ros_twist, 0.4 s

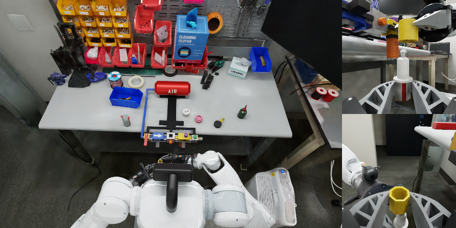R 270 71 -19, 6 94 -34, 100 -7 0, 23. L 276 76 -97, 57 -80 20, -81 -58 0, 18. Camera -143 2 1061, 56 2 -83, 5 -100 1

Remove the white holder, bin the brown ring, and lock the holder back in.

right_twist: {linear: {x: 0.002, y: 0.010, z: -0.002}, angular: {x: 0.00, y: 0.00, z: 0.00}}
right_gripper: {position: 0.000}
left_twist: {linear: {x: -0.002, y: 0.000, z: -0.002}, angular: {x: 0.01, y: 0.00, z: -0.01}}
left_gripper: {position: 0.000}
